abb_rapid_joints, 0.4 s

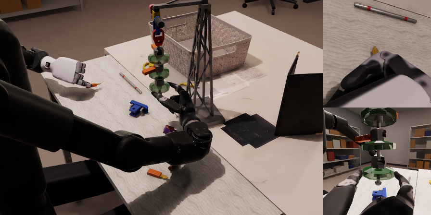R joints -50 -12 13 65 30 -17 64, 460 0 128, -54 81 24, 83 55 0, 61, tips 6 82 173, 7 160 179, -12 101 122, -23 102 121, -37 101 123. L joints -2 68 -35 -12 97 3 41, 325 281 30, 62 -15 -77, 12 -95 28, 14, tips 29 113 162, 31 153 166, 30 111 106, 50 114 101, 65 118 97. Camera 47 -779 683, 39 72 -58, 88 -48 -1
T_ROB_R: MoveAbsJ [-49.7,-12.2,12.6,65.3,29.9,-17.0,64.0], vmax, fine, tool0;
T_ROB_R: g_MoveTo 61.2;
T_ROB_R: Set_thumb [6.0,81.7,172.7];
T_ROB_R: Set_index [7.2,160.1,178.8];
T_ROB_R: Set_middle [-12.3,101.2,122.2];
T_ROB_R: Set_ring [-23.1,101.7,121.4];
T_ROB_R: Set_little [-36.9,101.0,123.2];
T_ROB_L: MoveAbsJ [-1.6,68.1,-35.2,-12.3,97.3,2.7,41.1], vmax, fine, tool0;
T_ROB_L: g_MoveTo 14.1;
T_ROB_L: Set_thumb [28.9,112.7,161.8];
T_ROB_L: Set_index [30.6,152.8,165.7];
T_ROB_L: Set_middle [30.1,111.3,106.4];
T_ROB_L: Set_ring [49.6,114.1,101.2];
T_ROB_L: Set_little [65.3,117.7,96.8];

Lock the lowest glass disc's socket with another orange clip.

T_ROB_R: g_MoveTo 45.1;
T_ROB_R: Set_thumb [6.0,81.4,172.7];
T_ROB_R: Set_index [7.2,159.8,178.9];
T_ROB_R: Set_middle [-12.3,101.2,122.0];
T_ROB_L: MoveAbsJ [-0.7,63.2,-35.2,-11.0,85.8,1.7,49.0], vmax, fine, tool0;
T_ROB_L: g_MoveTo 2.7;
T_ROB_L: Set_thumb [28.9,112.6,161.8];
T_ROB_L: Set_index [30.6,152.9,165.8];
